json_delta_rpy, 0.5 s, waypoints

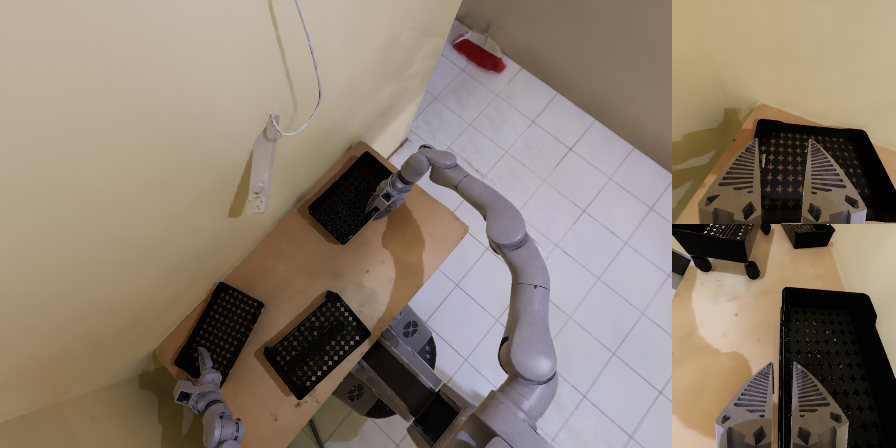R 538 -368 90, 8 44 -90, 100 -1 9, 32. L 615 432 124, 66 9 -75, 31 -94 16, 84. Camera 400 -34 1366, 16 -16 -97, -72 -69 -1

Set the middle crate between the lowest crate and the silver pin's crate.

{"right": {"position": {"x": 0.0, "y": 0.0, "z": -3.9}, "grip": 0.00}, "left": {"position": {"x": 0.2, "y": 0.0, "z": 0.0}, "grip": 0.71}}
